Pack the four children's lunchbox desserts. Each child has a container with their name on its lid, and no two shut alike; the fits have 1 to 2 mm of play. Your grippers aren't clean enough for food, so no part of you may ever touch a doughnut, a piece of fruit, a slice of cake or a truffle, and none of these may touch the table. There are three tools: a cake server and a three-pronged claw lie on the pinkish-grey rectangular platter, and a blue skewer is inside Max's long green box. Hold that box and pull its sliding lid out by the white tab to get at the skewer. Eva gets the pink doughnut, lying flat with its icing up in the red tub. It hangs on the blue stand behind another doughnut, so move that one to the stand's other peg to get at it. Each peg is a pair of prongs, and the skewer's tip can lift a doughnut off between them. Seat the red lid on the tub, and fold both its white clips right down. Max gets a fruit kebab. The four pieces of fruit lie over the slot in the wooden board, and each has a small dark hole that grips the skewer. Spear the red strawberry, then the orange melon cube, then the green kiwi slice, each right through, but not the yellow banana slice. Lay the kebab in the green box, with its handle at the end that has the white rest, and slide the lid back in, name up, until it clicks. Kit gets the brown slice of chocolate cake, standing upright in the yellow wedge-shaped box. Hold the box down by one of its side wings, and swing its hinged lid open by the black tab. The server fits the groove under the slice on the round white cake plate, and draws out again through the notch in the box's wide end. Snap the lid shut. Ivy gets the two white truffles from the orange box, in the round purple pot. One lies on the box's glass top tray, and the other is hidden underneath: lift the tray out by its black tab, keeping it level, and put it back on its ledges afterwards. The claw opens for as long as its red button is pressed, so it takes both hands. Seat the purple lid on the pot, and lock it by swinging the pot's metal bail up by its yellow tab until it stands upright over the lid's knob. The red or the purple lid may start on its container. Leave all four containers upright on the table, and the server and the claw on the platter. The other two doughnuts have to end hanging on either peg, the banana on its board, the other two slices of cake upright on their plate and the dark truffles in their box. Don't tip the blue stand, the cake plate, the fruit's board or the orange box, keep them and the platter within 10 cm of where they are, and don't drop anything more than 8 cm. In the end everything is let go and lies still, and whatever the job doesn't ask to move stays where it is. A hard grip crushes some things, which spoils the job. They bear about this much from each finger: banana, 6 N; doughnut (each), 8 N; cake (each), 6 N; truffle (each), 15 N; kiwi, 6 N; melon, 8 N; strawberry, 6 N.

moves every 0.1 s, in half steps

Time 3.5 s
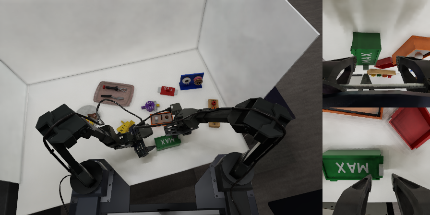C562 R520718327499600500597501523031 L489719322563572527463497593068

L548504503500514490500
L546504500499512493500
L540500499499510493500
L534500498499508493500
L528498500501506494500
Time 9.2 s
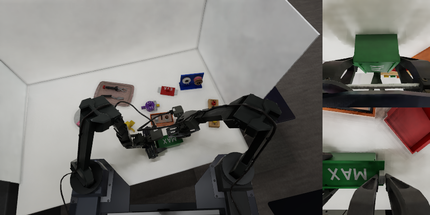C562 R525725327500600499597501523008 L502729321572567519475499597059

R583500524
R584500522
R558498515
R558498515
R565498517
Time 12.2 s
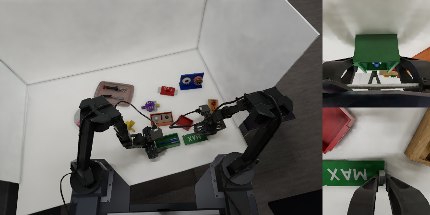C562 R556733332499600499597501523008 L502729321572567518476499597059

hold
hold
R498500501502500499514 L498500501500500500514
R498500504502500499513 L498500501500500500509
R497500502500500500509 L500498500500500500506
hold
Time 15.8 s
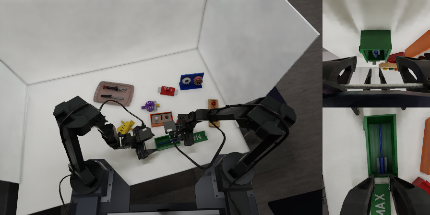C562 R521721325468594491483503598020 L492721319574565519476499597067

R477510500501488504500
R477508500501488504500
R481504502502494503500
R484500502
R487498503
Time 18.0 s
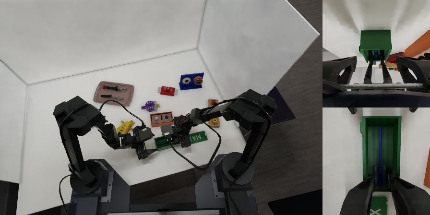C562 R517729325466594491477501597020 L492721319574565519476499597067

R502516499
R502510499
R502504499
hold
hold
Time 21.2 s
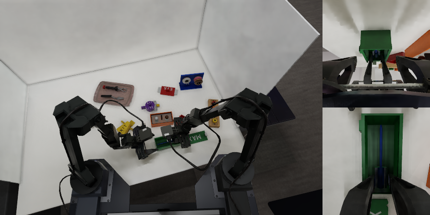C562 R517731325466594491477501597015 L492721319574565519476499597067

R500500500500500500480
R500500500500500500491
R500500500500500500491
R500500500500500500491
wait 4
R495484504
R495468504
R505436496501502502491
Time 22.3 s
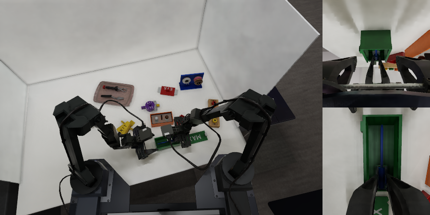C562 R517727325467594491478502598010 L492721319574565519476499597067

R513412490501504502491
R535424477504514499491
R555446469506524498491
R549468474506522498491
R543482494503528498491
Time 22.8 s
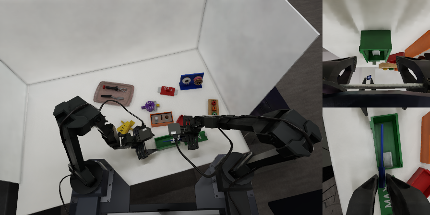C562 R525714320466594498492499600010 L492721319574565519476499597067

R543488509502536496491
R544492526502544496491
R545496534502546496491
R542500540500546497491
R539500543500546497491
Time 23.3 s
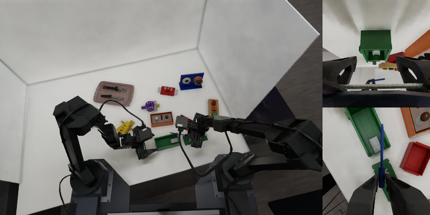C562 R534712325470595509525499597010 L492721319574565519476499597067

R538502544500548497491
R539502546500546497491
R539502546500546497491
R539502549502546499491
R535498551503546500491
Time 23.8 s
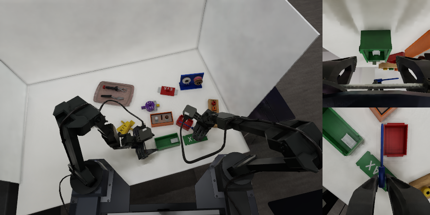C562 R541713333477596518557498582010 L492721319574565519476499597067

R535498554503546500491
R535498557503548500491
R535498557504546502491
R534498559504546502491
R536498561504546502491
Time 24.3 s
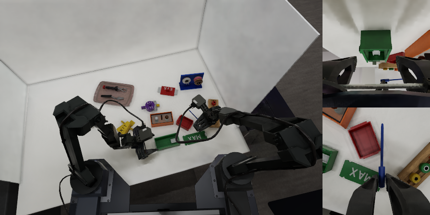C562 R549713343485595525583498556010 L492721319574565519476499597067

R535500567505546503491
R536502571505546503491
R531508580505542503491
R524512588505538503491
R518512578504530502491
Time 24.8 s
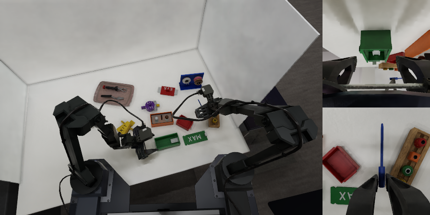C562 R555715357492595530596500526010 L492721319574565519476499597067

R511510568504522502491
R506510562504516502491
R504508556505514503491
R503506549504512502491
R502504542504510502491
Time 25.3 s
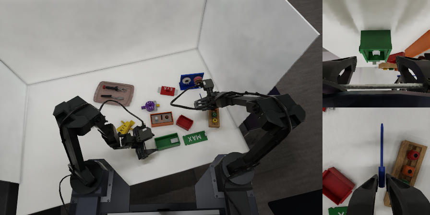C562 R555718366495595532599500516010 L492721319574565519476499597067

R503502536504508502491
R503500533504508502491
R503498533507508502491
R503498533506508501491
R503500533504506502491
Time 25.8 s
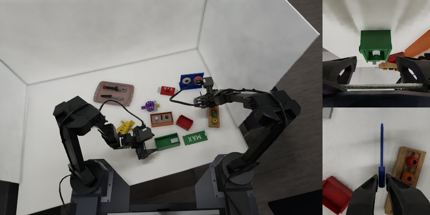C562 R555720371496594532599501512010 L492721319574565519476499597067

R501496527504504502491
R503496520504504502491
R504494518
R504496515
R504494515
R501494514
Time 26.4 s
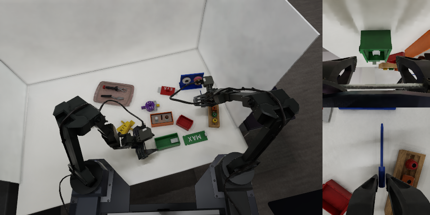C562 R555720372495594533599501511010 L492721319574565519476499597067

R502496512
R502496509
R501498504
hold
hold
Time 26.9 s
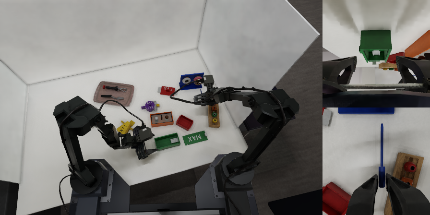C562 R555719373495594534599501510010 L492721319574565519476499597067

hold
R497500522
R493500539497500500491
R495502539
R496502534
R496500531
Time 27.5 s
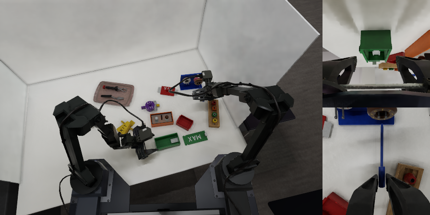C562 R554719381496594533600501509010 L492721319574565519476499597067

R498500527
R499500521
R498500517
R498500514
R500500516
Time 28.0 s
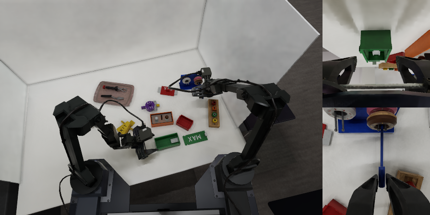C562 R554719385496594533600501509010 L492721319574565519476499597067

R498498517
R498500514
R498500507
R498498504
hold
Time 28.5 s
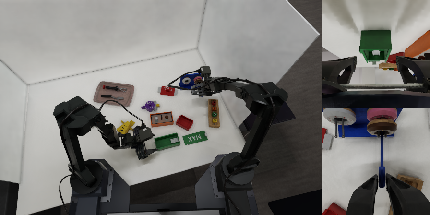C562 R554719387496594533600501509010 L492721319574565519476499597067

hold
hold
hold
R500492500504500499491
R500488500510500500491
R497484500513498500491
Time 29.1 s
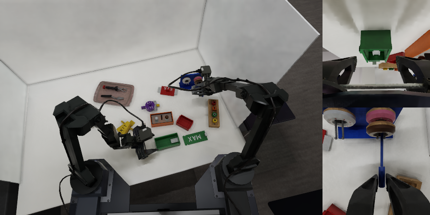C562 R554719388496593536600501510010 L492721319574565519476499597067

R499480498514498502491
R498486497510500503491
R498490497506500501491
R498496494
R498496494
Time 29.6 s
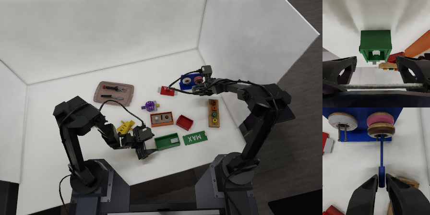C562 R554717388496592540599500510010 L492721319574565519476499597067

R495496494
R495496494
R496498498
R495498497
R496498498
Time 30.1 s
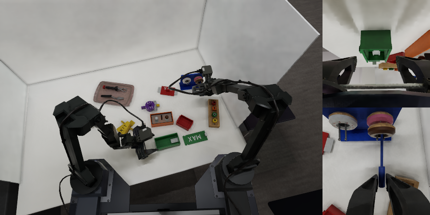C562 R554717388496591540600500510010 L492721319574565519476499597067

hold
hold
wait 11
R503498498
R505498493500498500491
R506498488
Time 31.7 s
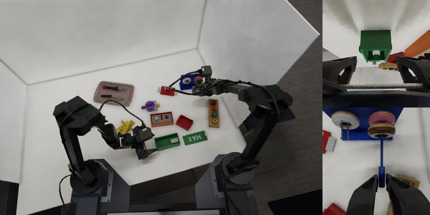C562 R554716387495591541599500511010 L492721319574565519476499597067

R506500482
R508500481
R508502478
R502502470
R500502464
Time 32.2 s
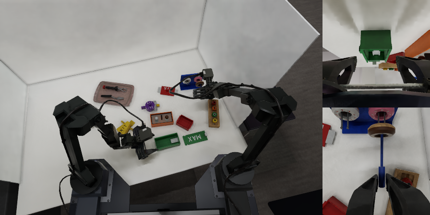C562 R555716382495591541599500511010 L492721319574565519476499597067

R475504471
R455506479
R444504488
R449506490
R463506496
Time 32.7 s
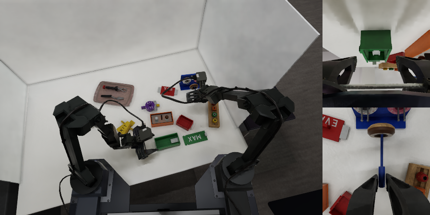C562 R545716378495591541599501510010 L492721319574565519476499597067

R472506500
R476506501
R477506503
R480508503
R485506504
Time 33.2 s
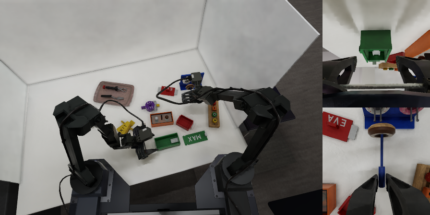C562 R540716377495591541599500511010 L492721319574565519476499597067

R490506510
R494506515
R498506520
R498506514
R500506510
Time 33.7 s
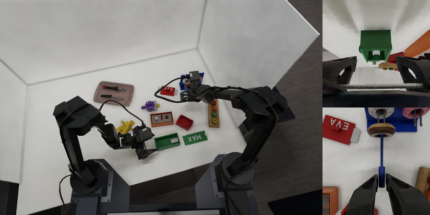C562 R539716379495591541599500511010 L492721319574565519476499597067

R503504508
R502506506
R502506506
R502504506
R502504503
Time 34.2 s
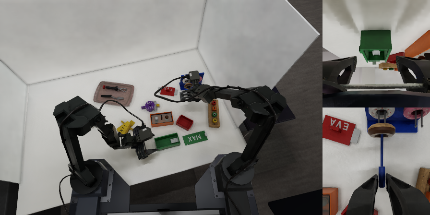C562 R538717380495591541599500511010 L492721319574565519476499597067

R504504502
R504502502
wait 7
R499500506
R499500511
R497500515
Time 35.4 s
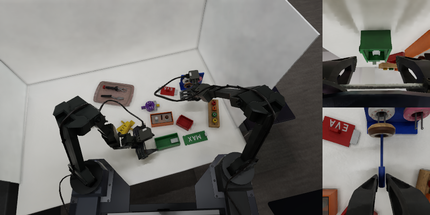C562 R538717381495591541599500511010 L492721319574565519476499597067

R498500517498500501491
R498500517
R498500517
R498500517
R497500515
